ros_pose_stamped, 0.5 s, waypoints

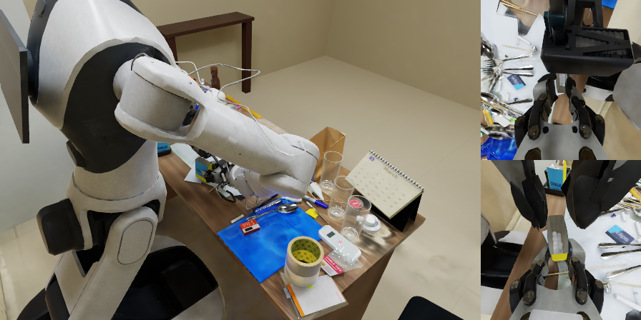R 241 38 57, -16 91 -38, 99 17 0, 28. L 243 42 136, 12 -45 -88, -96 -27 1, 16. Camera -190 -734 784, 48 63 -61, 80 -60 0
right_pose: {position: {x: 0.2414, y: 0.0375, z: 0.0566}, orientation: {x: -0.534, y: -0.635, z: -0.359, w: 0.428}}
right_gripper: {position: 0.0276}
left_pose: {position: {x: 0.2431, y: 0.0424, z: 0.1362}, orientation: {x: 0.773, y: -0.586, z: 0.191, w: 0.149}}
left_gripper: {position: 0.0158}

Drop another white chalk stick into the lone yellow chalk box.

right_pose: {position: {x: 0.2416, y: 0.0378, z: 0.0565}, orientation: {x: -0.535, y: -0.635, z: -0.359, w: 0.427}}
right_gripper: {position: 0.0242}
left_pose: {position: {x: 0.2983, y: 0.0824, z: 0.1421}, orientation: {x: 0.760, y: -0.633, z: 0.119, w: 0.082}}
left_gripper: {position: 0.0170}
